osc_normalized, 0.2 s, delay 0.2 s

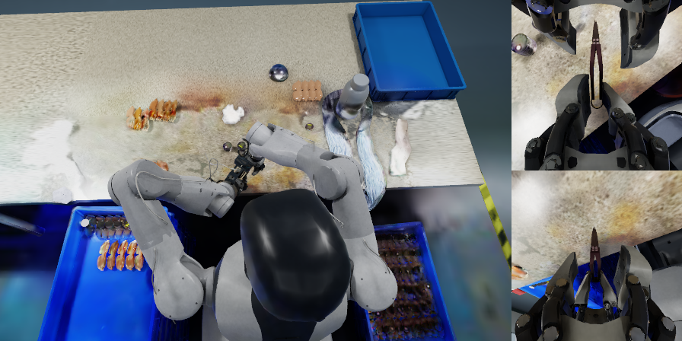R 474 62 95, 3 19 -98, -60 -78 -17, 45. L 438 94 86, 65 -36 -66, -60 -78 -17, 12. Camera -42 47 1202, 41 0 -91, -4 -100 -1

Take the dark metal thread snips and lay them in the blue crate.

[0.049, -0.055, 0.109, -0.006, 0.002, 0.005, 0.27, -0.111, 0.096, -0.002, -0.003, -0.004, -0.003, 1.00]
